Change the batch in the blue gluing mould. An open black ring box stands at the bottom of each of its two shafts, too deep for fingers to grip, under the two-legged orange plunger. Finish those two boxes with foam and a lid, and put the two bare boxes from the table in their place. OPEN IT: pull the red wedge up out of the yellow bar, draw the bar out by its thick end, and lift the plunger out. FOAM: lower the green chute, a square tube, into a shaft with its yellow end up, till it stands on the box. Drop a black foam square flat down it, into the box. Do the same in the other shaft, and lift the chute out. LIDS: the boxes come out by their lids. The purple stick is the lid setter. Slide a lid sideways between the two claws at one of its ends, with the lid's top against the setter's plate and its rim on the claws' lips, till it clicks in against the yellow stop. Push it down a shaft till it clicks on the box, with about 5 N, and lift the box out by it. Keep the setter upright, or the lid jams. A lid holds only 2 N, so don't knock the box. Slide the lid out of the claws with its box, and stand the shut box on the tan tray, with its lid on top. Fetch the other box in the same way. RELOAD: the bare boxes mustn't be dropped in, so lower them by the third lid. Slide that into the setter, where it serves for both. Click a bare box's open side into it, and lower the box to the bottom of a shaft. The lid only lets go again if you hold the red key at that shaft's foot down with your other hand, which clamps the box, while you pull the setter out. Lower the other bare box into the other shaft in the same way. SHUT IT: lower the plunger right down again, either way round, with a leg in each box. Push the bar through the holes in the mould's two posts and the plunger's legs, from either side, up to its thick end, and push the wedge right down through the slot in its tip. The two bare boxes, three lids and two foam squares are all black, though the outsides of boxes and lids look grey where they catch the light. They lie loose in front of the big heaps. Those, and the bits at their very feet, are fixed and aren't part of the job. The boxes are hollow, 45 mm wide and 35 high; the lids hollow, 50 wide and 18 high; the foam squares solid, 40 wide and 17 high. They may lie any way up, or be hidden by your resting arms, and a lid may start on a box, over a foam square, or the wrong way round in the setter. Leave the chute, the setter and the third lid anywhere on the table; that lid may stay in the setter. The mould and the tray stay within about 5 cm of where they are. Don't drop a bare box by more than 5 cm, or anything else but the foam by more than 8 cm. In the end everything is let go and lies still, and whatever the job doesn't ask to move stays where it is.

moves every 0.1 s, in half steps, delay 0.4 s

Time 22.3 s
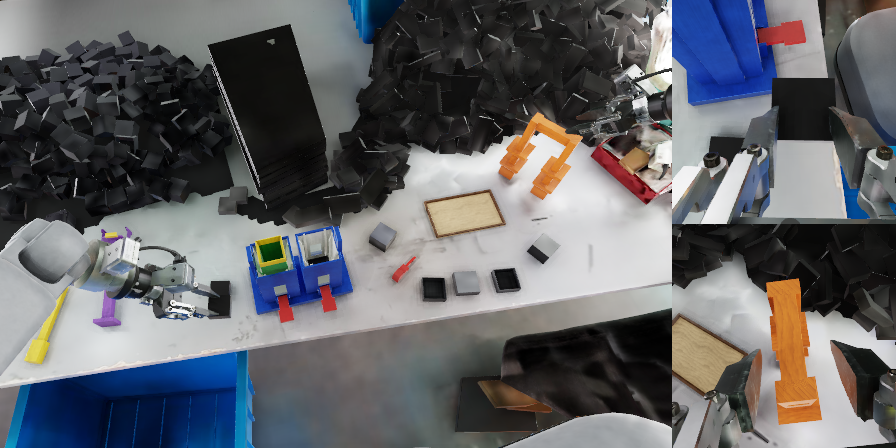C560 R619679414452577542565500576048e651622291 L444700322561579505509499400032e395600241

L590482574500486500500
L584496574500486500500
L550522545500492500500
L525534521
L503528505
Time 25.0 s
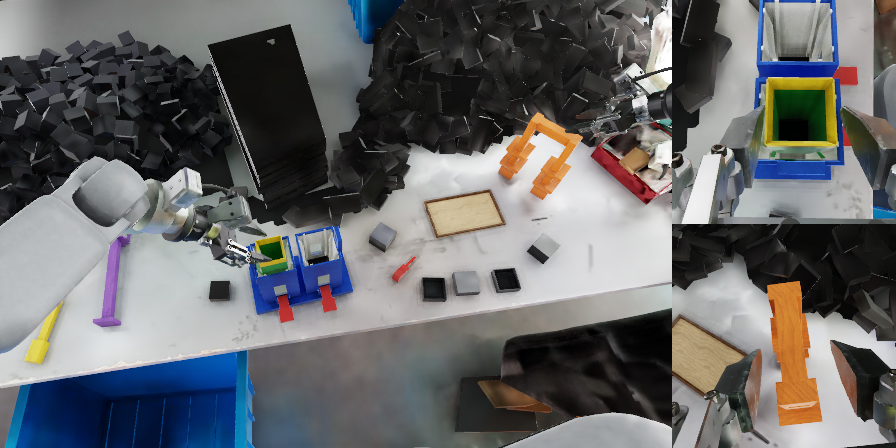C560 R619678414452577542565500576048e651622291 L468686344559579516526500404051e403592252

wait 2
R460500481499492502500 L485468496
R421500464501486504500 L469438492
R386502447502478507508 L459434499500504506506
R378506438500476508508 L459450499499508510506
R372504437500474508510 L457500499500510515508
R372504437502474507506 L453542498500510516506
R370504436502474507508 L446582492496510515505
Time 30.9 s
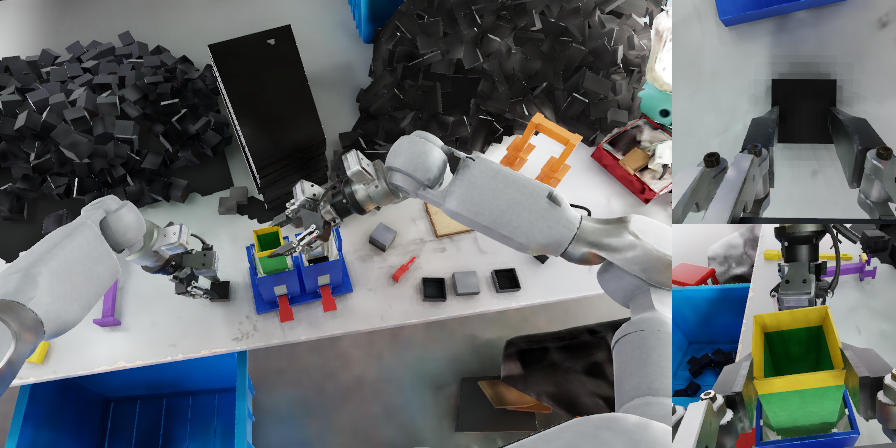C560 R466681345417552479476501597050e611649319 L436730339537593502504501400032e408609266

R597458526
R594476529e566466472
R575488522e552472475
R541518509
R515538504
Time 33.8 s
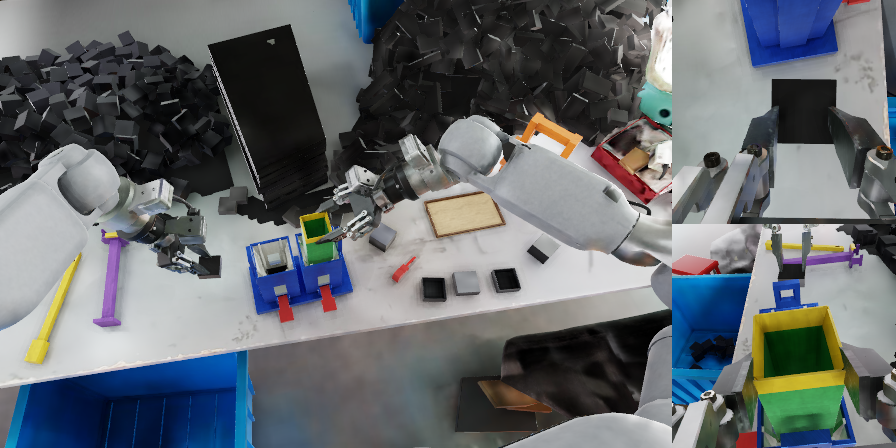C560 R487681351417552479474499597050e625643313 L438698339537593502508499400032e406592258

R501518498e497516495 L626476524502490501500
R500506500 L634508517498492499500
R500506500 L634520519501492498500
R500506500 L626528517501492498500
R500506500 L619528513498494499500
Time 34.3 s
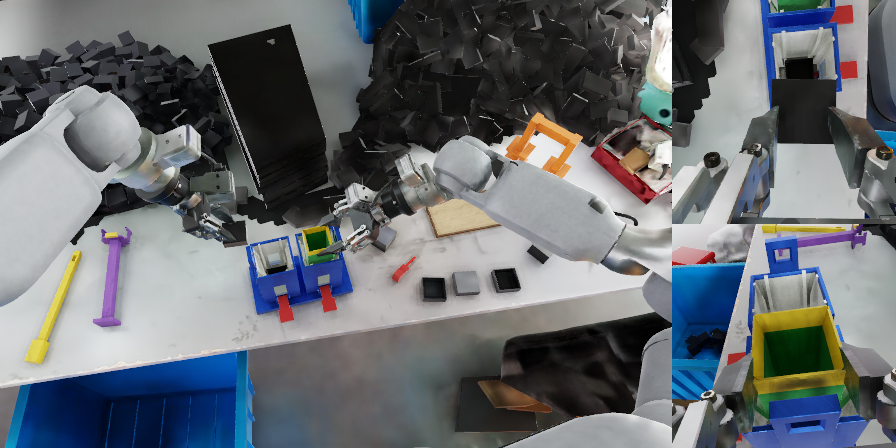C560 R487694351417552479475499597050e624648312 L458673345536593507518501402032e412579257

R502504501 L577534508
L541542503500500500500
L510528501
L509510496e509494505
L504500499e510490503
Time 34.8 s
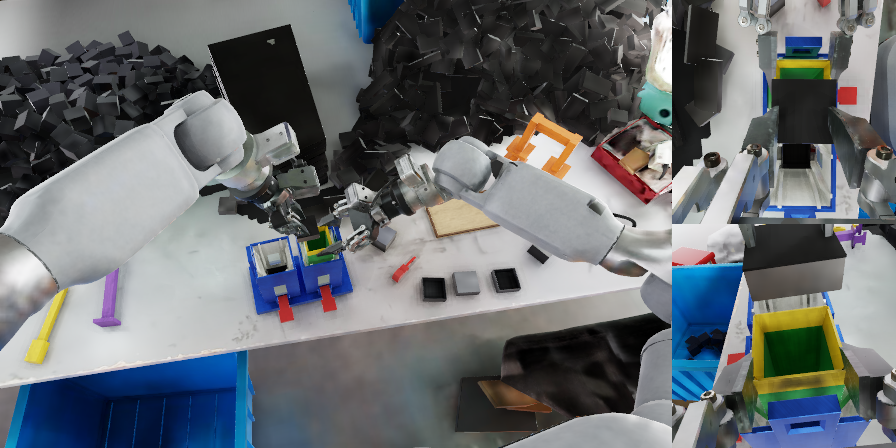C560 R487694351417552479475500597050e623649312 L488678350536593510525501403032e421579268

hold
hold
hold
hold
L502510501
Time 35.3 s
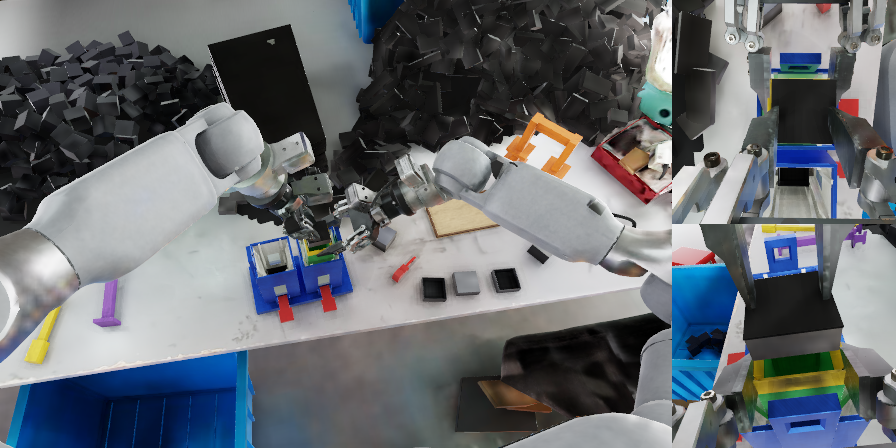C560 R487694351417552479475500597050e623649312 L490683350536593511526501403032e423580271

L500520500
L499528498
L497530497
L499520498498500499514
L499510498498500499512e510492503
L498502499500500500509e512486501
L496500501
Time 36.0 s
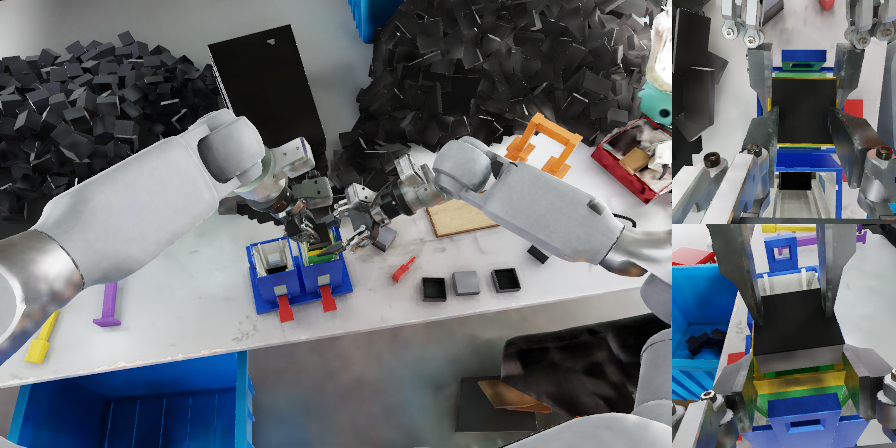C560 R488694351417552479475500597050e623649312 L490686350536593511526501403032e423582271

L498494499
L501488498
L500486500500500500509
L502488501500500500509
L500494500500500500507
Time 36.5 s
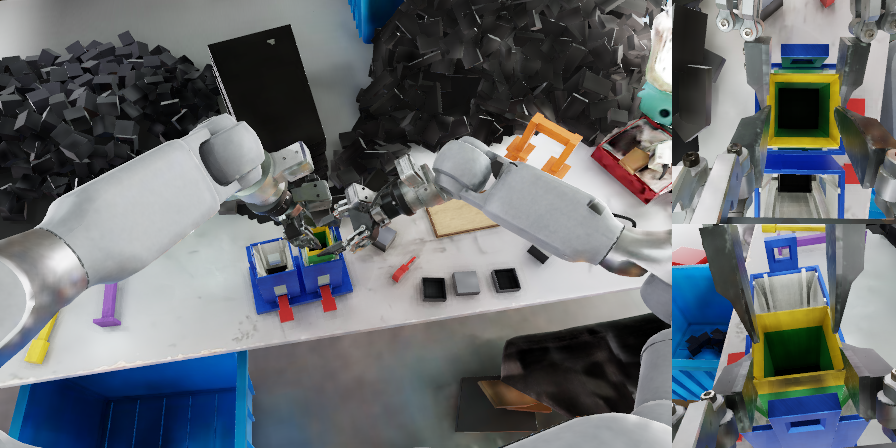C560 R488694351417552479475500597050e623649312 L490688350536593511526501403043e424581272

L502496501
hold
hold
R500480500 L488462497
R500460500 L477428494501498498500
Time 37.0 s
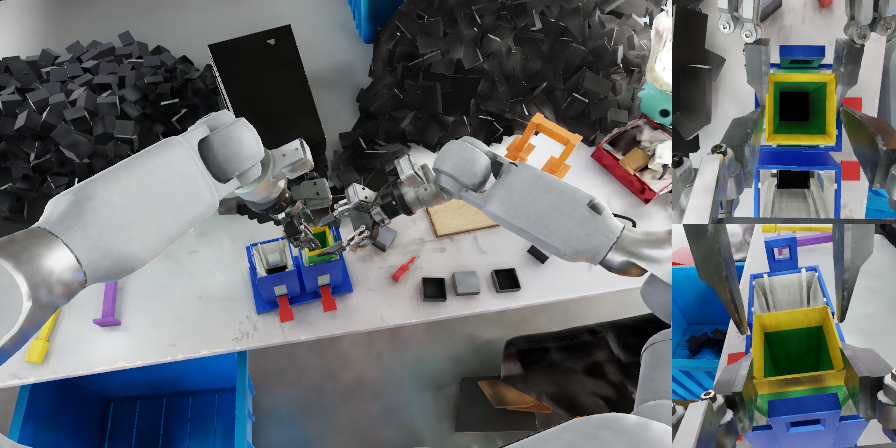C560 R488694351417552479475500597050e623648312 L490686350536593510526501403051e424580271

R498418499 L444428485507484496500
R496386499 L425448472510474494500
R494358498 L399478450513462491500e419484377
R494352498 L389496443515456490500e416498357
R502368499505498497490e496462515 L377510432515452490500
R514392504506498491490e496456515 L385514434516452488500
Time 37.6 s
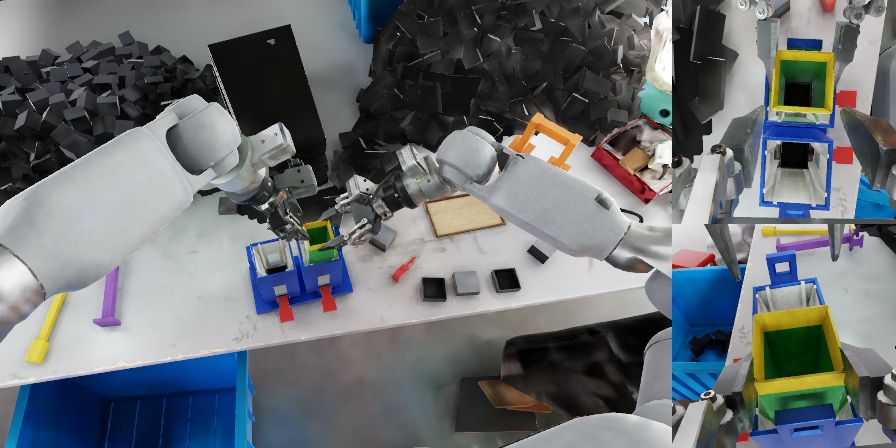C560 R488689351418553479476501597050e624647313 L485676349537592514530502405051e421575265

R540420507511498476490 L386524445514454485496
R565438511514500462490 L386534453514454485500e458554371
R593460517516500457490 L385546467514456487500e473556391
R607478516516500455490e526372488 L385556473513458489500
R620508522513502458490e536392474 L386568484513458489500
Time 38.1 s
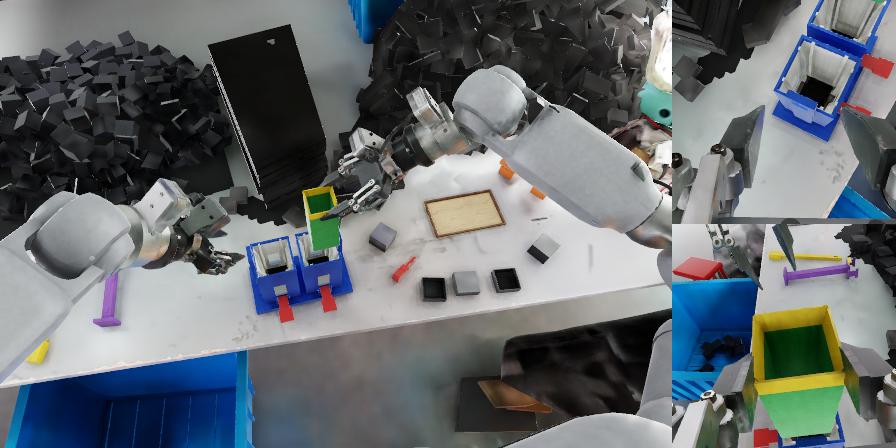C560 R492659351422559479475502597050e624635316 L454673337533583544569511428051e399581227

R628524524512502462490 L391574489513460489500
R625542519509500467490 L393582496511462489500
R619548513508500471490 L390586500511462490500
R619554513507500473490 L390590501511462490500
R617554513507498473490e535476464 L392594500509464490500
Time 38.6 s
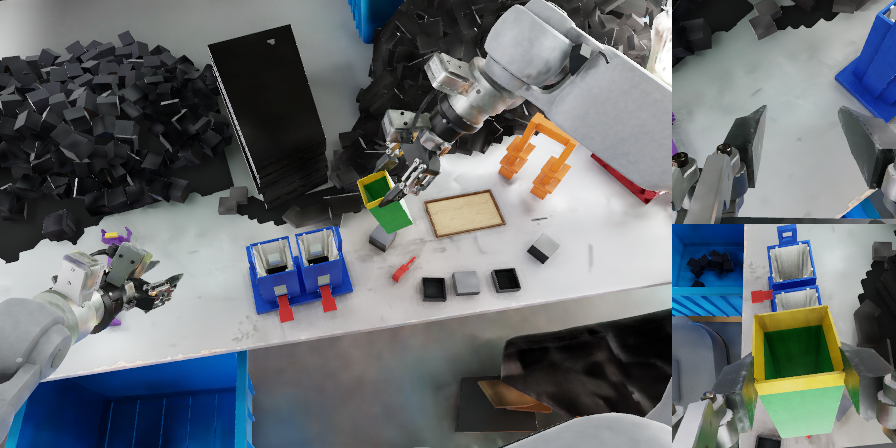C560 R514655354447583486476501597050e628613315 L427684332521574564590511458048e391596203

R617556513507500473490e533472463 L392596500508464492500
R618556515507500473490 L391592504508464494500
R618558515507500475490 L410578503508472494500
R617558513507500475490 L423564502505478495500
R617558511507500473490 L457538499502488499500
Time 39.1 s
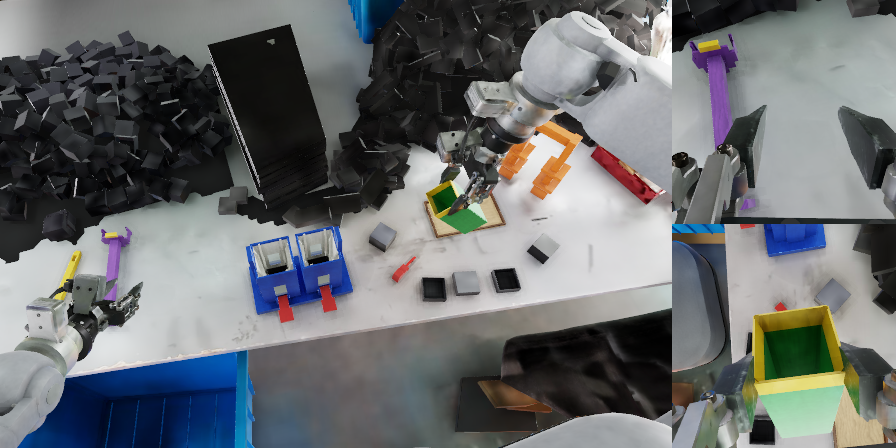C560 R549671359474596493477501597050e638608306 L398705335502563578600505494048e389606202

R615558510505500472490 L484514498
R615558512505500474490
R615558512505500474490
R617560513505500474490e516502479
R617562513505500474490e513502481
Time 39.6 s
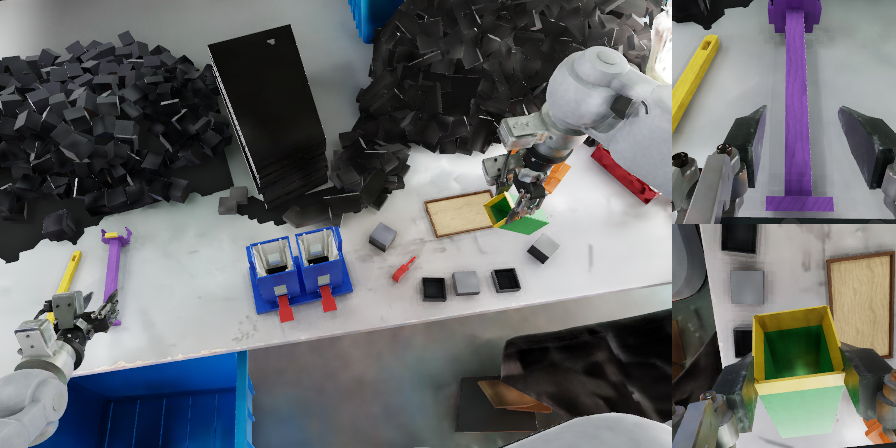C560 R577685363495600499477500597050e644607299 L381719336490559580599500513048e388610212

R619560513507500475490
R616560515507500475490
R617564511505500474490
R619564511503500474490
R618564509503500474490
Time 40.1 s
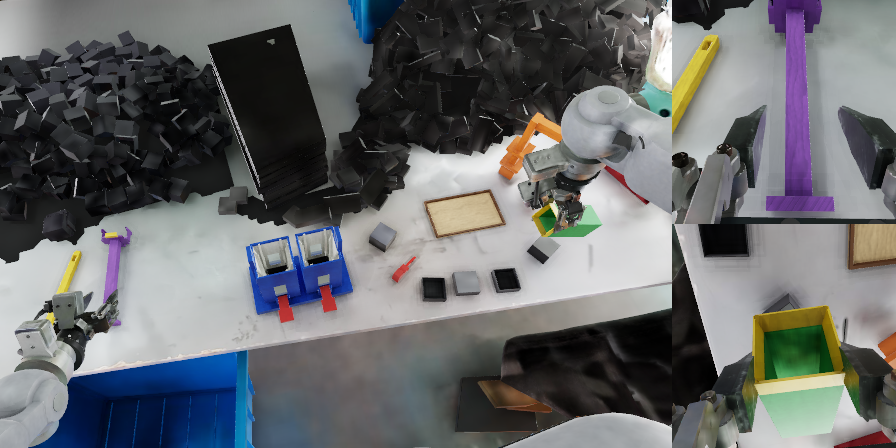C560 R610701368521598505478500597050e648609294 L381719336489558580599501513048e388610212

R616564508505502474490
R580570503502502484490
R549576501501500490490
R518560501
R505544497
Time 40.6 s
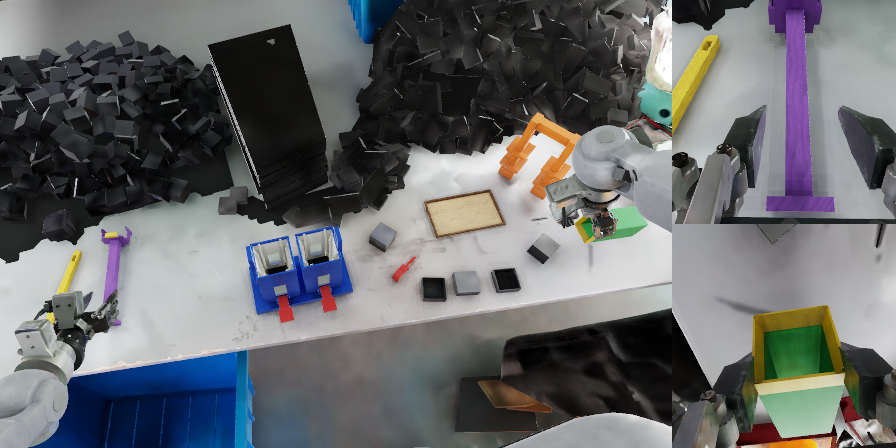C560 R639716372542590511477499597050e649612292 L381719336489558580599501513048e388610212

R499522502498500499523
R500510500498500499523
R499502502500500500519e502506499
R496502501500498500507
hold
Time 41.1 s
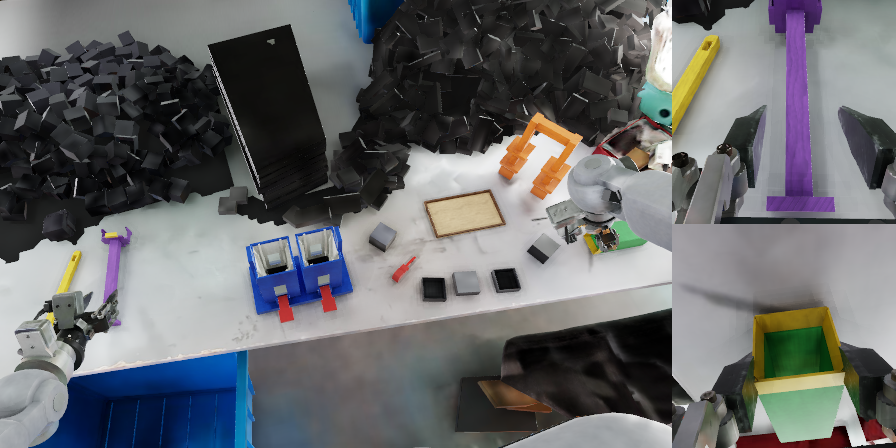C560 R648730373548587511478500598051e647614296 L381719336489558580599501513048e388610212

hold
R496500501
R495498503
R497498503
hold
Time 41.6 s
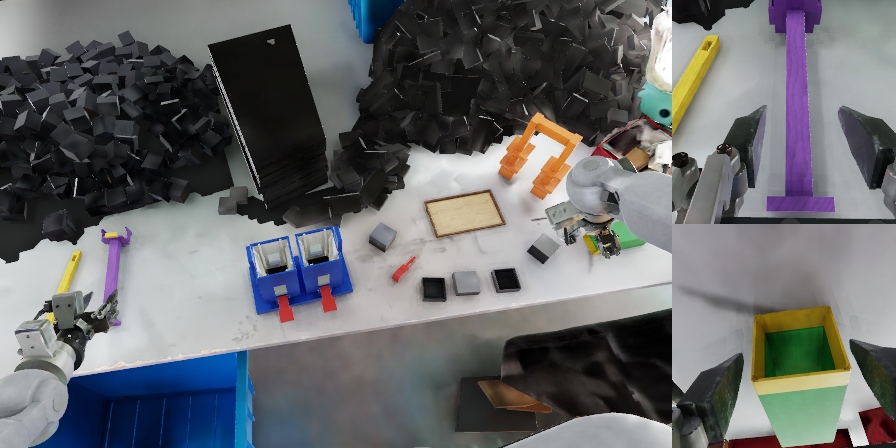C560 R649731373549587511478500598072e647615296 L381719336489558580599501513048e388610212

hold
hold
hold
hold
R485464494 L497528520
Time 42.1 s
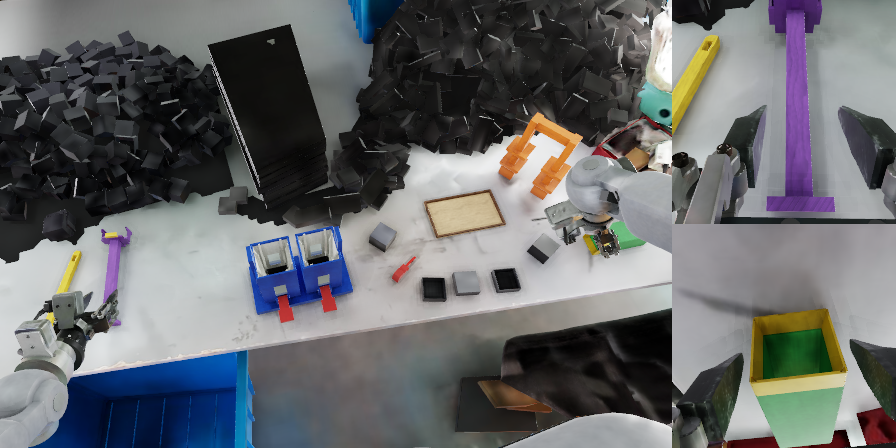C560 R648730373548587511478500597072e647615296 L381719336489558580599501513048e388610212

R469428492499502502500 L491554541
R442422493501502521500 L493560540
R428434489498502537500 L490548530
R423452477497506549500 L494526515498498499460
R419462476496506555500 L500508506498500499460
R422470475495506557500 L500500500500500500469
R426472476495508557500 L502500501500500500488
R428482476495508557500 L502500501500500500491
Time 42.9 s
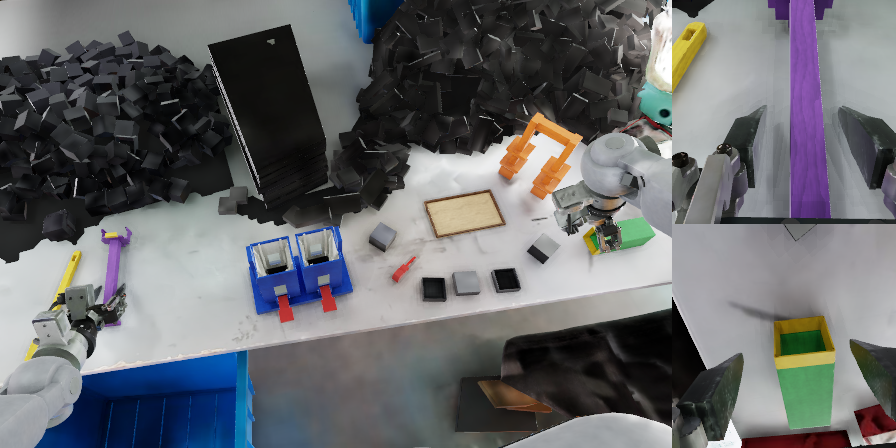C560 R636717368533594507479500598072e652614288 L380729343489558580599501513044e389614226

R428492476493508556500 L502502501500500500491
R429504473494508554500 L502500501500500500491
R434516470492508554500
R433530463489508555500
R437540466490508553500
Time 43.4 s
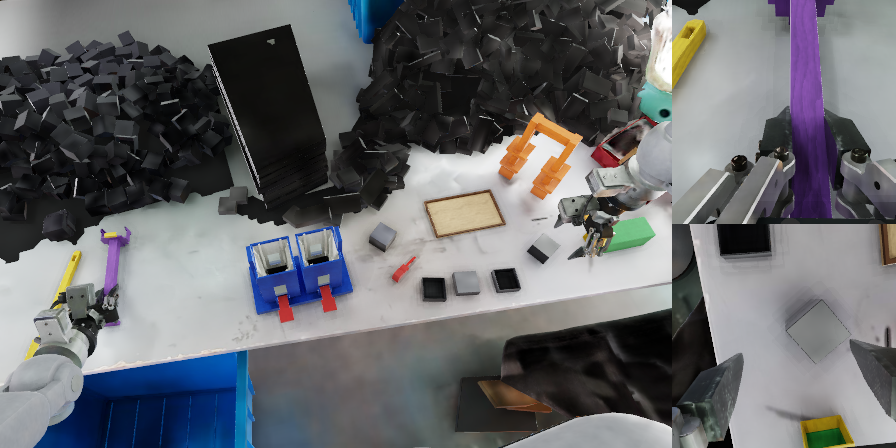C560 R616712361487599501483497599072e657617278 L379730344489559580599501513018e389614227

R438548463488506551500
R438552463489506549500
R451550466490504539500
R465546470490502530500
R484528483494502515500e489518524
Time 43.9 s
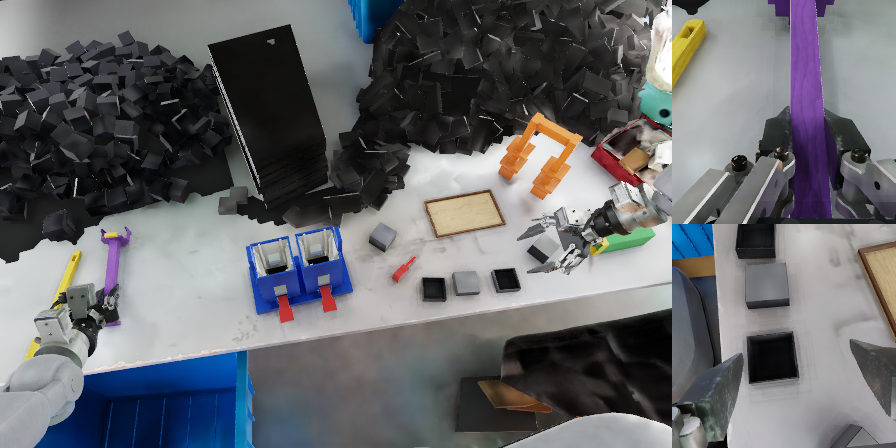C560 R592714354435576497491496599072e658618276 L380730344489559580599501513018e389614227

R503520490e501516498
R506504502
hold
hold
hold
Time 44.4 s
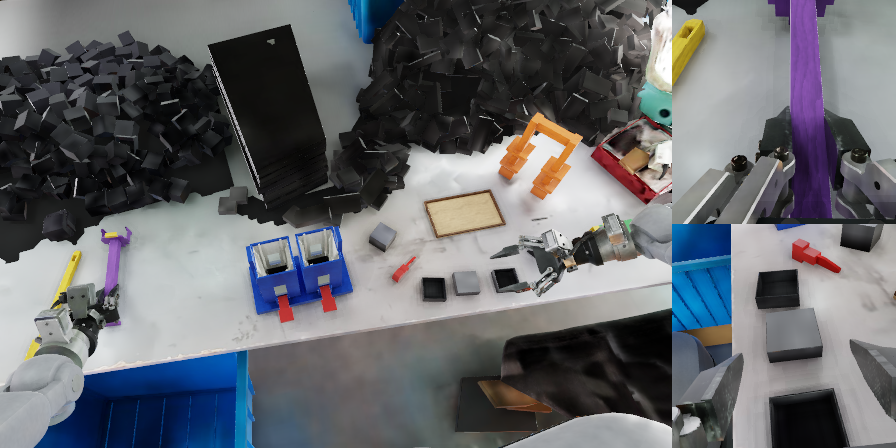C560 R580721348416555495493499600072e654619286 L380730344489559580599501513018e389614227

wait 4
R476524498
R454548496501498498500
R449554488
R460542487
R482524491498498499464
R493512494498498499464
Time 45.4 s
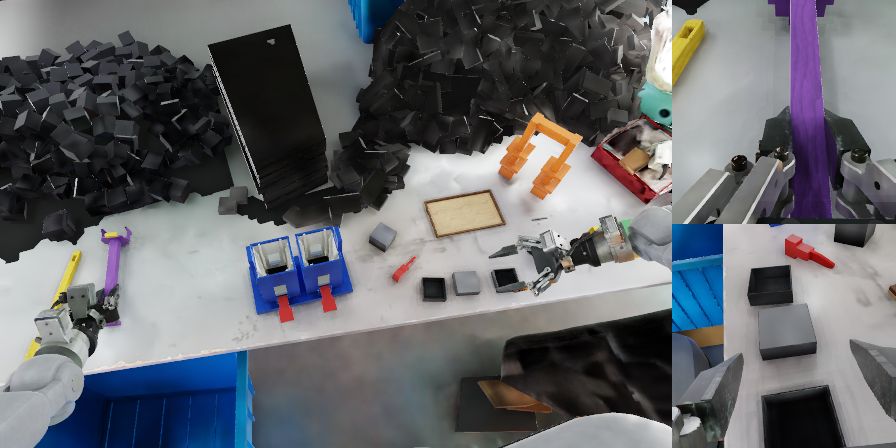C560 R580723349416555497495499600072e654620286 L380730344489559580599501513018e389614227

R501504498500500500472
R501502498500500500487e504508493
R501502498500500500487e505506491
R501502496500500500487
hold
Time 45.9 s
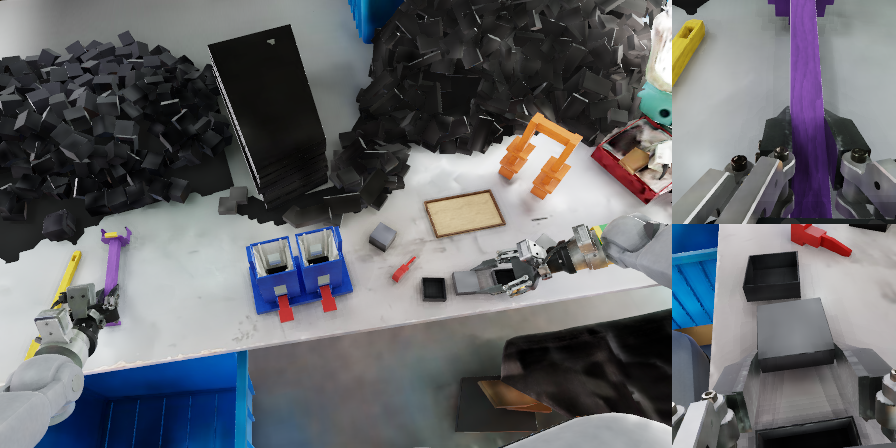C560 R572731347417555495493500600049e650622292 L380730344489559580599501513018e389614227

hold
hold
hold
hold
hold
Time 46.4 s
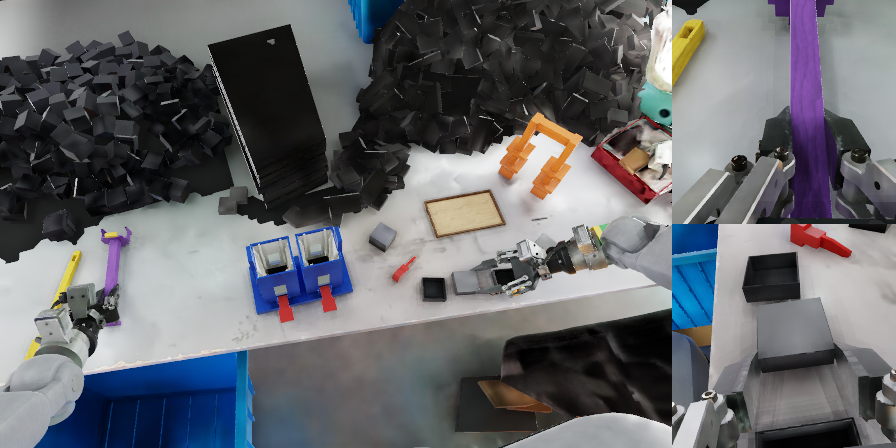C560 R572731348417555495493499600049e650623291 L380730344489559580599501513018e389614227

hold
L502460499
L505418497501502502490
L521382483514510516490
L541378463524518527490
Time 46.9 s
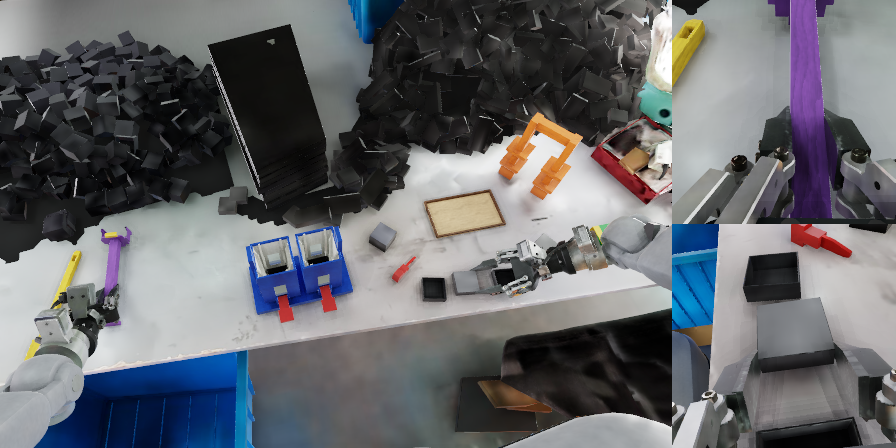C560 R572731347417555495493499600049e650623291 L380730344489559580599501513018e389614227

L564394439532526535490
L574398433538530543490
L583410429538530545490
L586408434539530546490
L593416446541530546490
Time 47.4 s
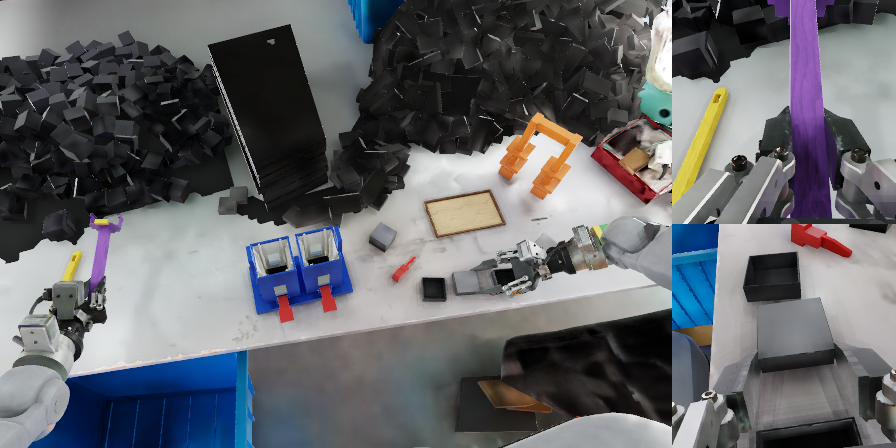C560 R572731347417555495493499600049e650623291 L384707339488547587598517504018e389610207

L595426453542530544490e538544429
L609444463539530546490
L610462467539530548490
Re504508493 L622478477536532549490
Re505508491 L620488485536532549490
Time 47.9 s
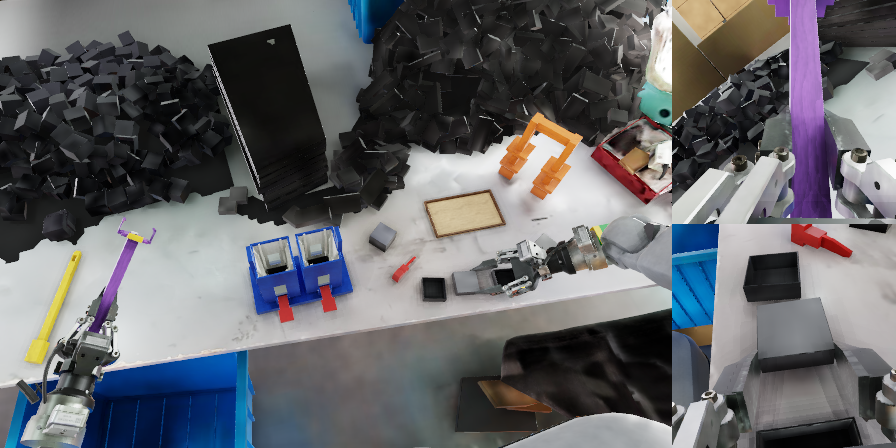C560 R572731347417555495493499600049e650623291 L405684323503510599579560491018e397624175

L642500488537538555490e457438698
L648516488537538555490
L630512495538532552490
L620508501538532550490
L621504504538532550490e505518568
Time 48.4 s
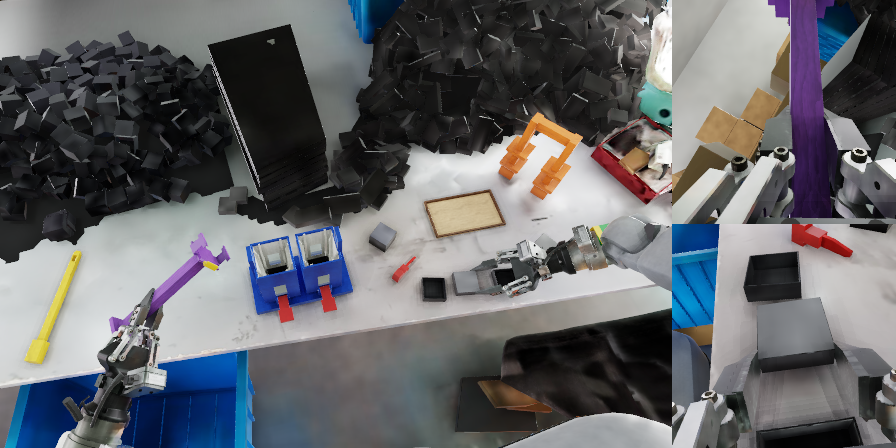C560 R572731347417555495493499600049e651624290 L432674318531482593543590503018e390614195

L619504505538532552490e506512553
R500466500 L616502506540530550490
R498432501 L618498509542530551490
R486406515504498501490 L615502512540532552490
R471404523508494502490 L611500517540532552490
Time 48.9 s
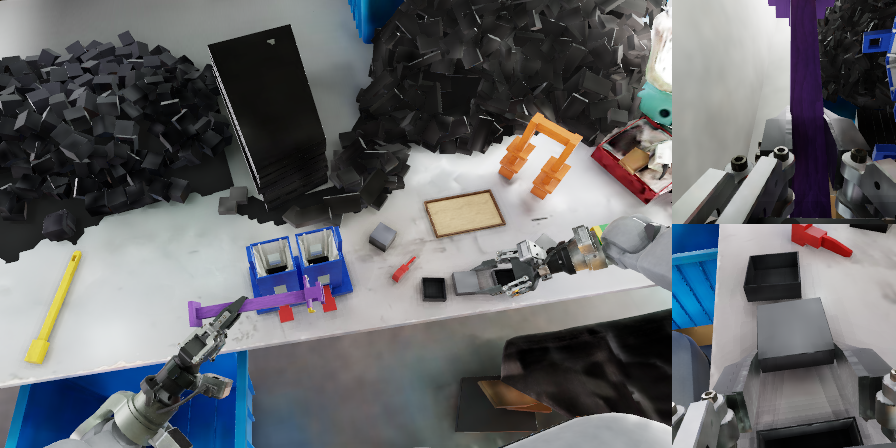C560 R572731347417555495493499600049e651624290 L462676317565477572505596526018e389614222

R454422525508490500490 L602502528542532551490
R442440524507488498490 L593506531540532550490
R419456524507486498490 L575512543540532552490e549450571
R403466524507484498490 L563512550542532551490e553450564
R414474520506488500490e478520537 L542514567544530551490
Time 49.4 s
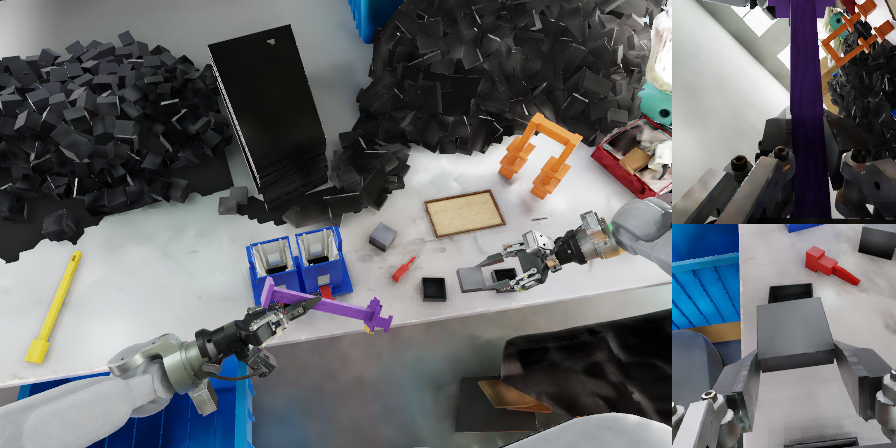C560 R571719345420559490489502599049e654621284 L494678320591496541474572565018e395607244

R433478519506492502490e482520528 L530516572542530551490
R427486516502490501490 L516518581542530551490
R408488517503486497490 L511522582542530553490
R407482521505482495490 L507516572534524542490e558470538
R421480522507480496490 L507512560529518533490e541484525
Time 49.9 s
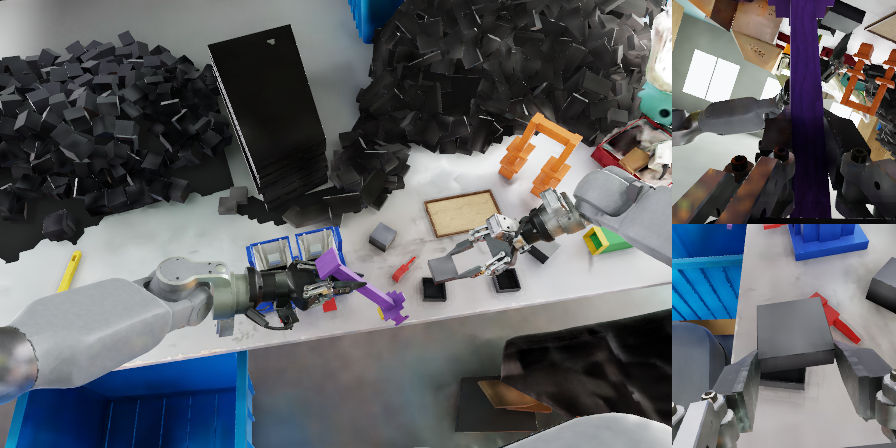C560 R555713348424563483478500598049e650622291 L511682331594529517474530592018e410594263

R453482521506488500490 L503506536514508516490
R477482517 L505498512505502505490
R494486513 L499498504
R494486513
R493486512
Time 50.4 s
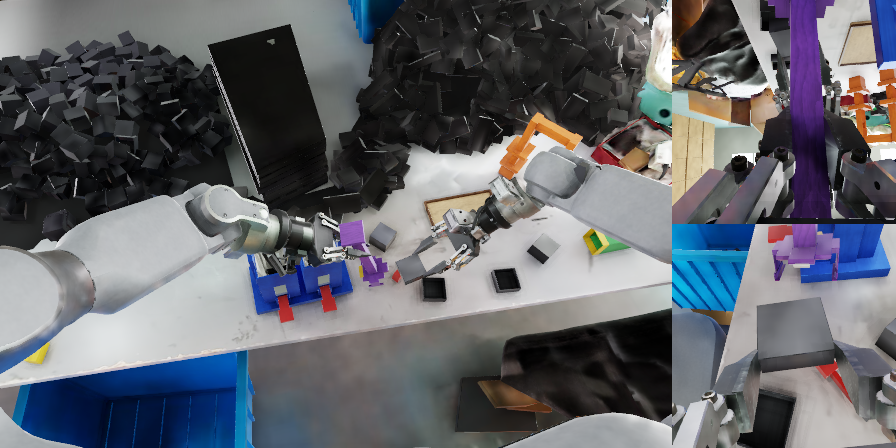C560 R539714349431568474465501594049e642625302 L514686347581558510491495599018e425584274

R493486512
R494488509
R494492507
R497496503
R498498501
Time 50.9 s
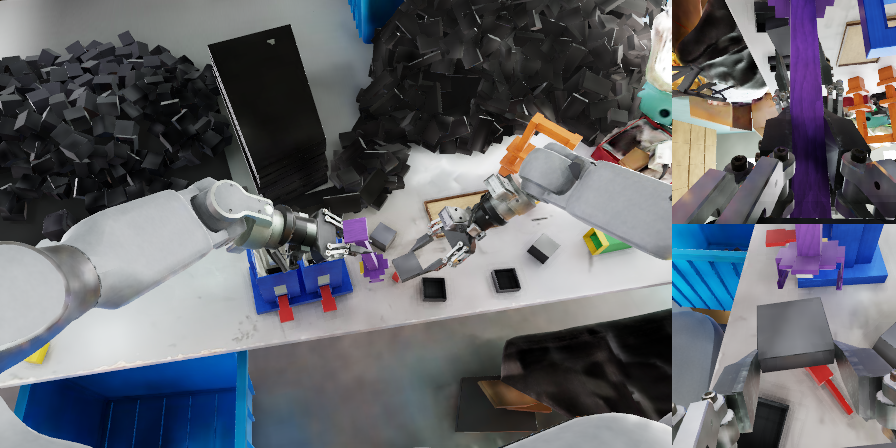C560 R538713350431568474465501594049e641625304 L515686348580559511491494599018e426583275

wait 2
R484502500
R469504500499500502490
R464500496
R467496493
R480494499
